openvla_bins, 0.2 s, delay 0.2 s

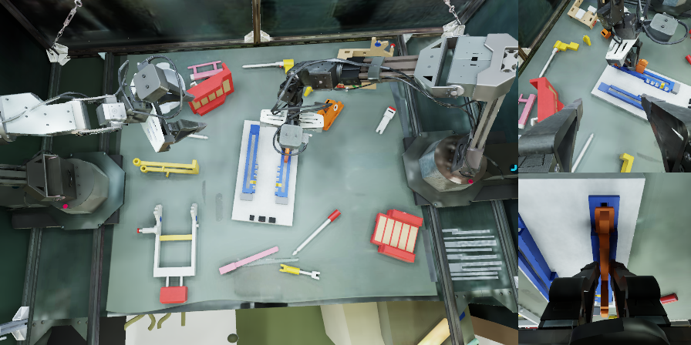R 74 -64 864, -5 68 73, 99 11 -3, 8. L -130 -125 677, 76 -18 62, 41 87 -26, 62. Camera 861, -1 -26 -97

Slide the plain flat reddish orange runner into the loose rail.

128 129 127 128 128 128 0 128 128 128 128 128 128 255
